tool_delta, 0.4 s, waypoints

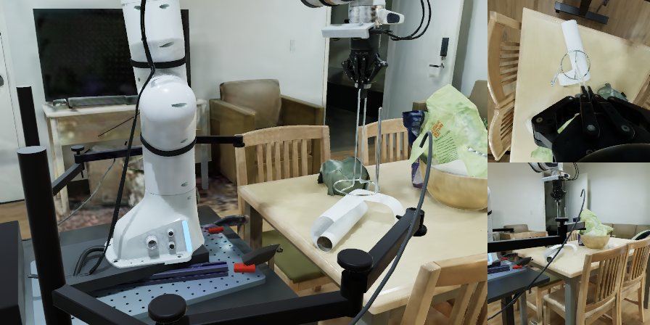R 311 185 1146, 2 100 -1, -62 2 78, 5. Camera 571, 0 31 95, 100 0 0

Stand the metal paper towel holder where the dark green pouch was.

R480672502498502495495
